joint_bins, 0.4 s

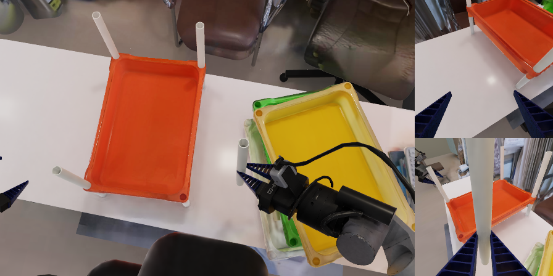R joints -10 -83 11 -139 -106 27 -116, 322 -72 344, 36 86 -36, 90 -43 -11, 21. L joints 91 92 36 -90 23 -52 42, 235 519 234, 71 -39 -59, -47 -88 1, 103. Camera 142 -21 1123, 29 5 -95, 18 -98 0

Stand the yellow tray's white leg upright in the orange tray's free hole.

117 143 147 127 143 127 126 0 128 128 128 128 128 128 128 255
